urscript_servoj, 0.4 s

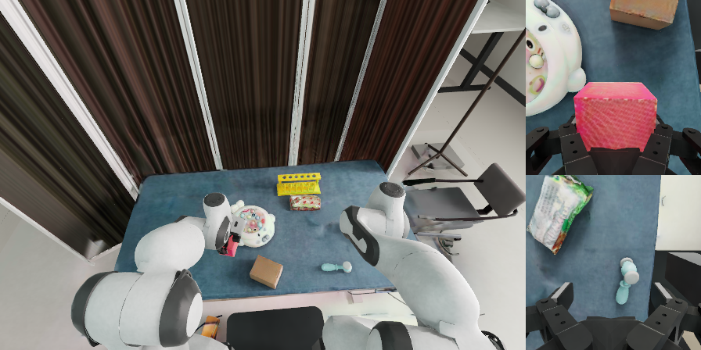R joints -13 -28 -5 -158 -3 130 28, 345 -360 219, 0 0 -100, -100 -2 0, 85. L joints -16 -7 5 -153 1 145 49, 406 173 133, -1 0 -100, -96 26 1, 59. Camera -84 22 1152, 64 -1 -76, -6 -100 -3
servoj([-0.2311, -0.4915, -0.0829, -2.7515, -0.0485, 2.2645, 0.4951]) # right
rq_move(0) # right
servoj([-0.2783, -0.1214, 0.0942, -2.6675, 0.0227, 2.5392, 0.8480]) # left
rq_move(77) # left

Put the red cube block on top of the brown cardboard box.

servoj([-0.3389, -0.1669, 0.0280, -2.7181, 0.0060, 2.5504, 0.7921]) # left
rq_move(166) # left
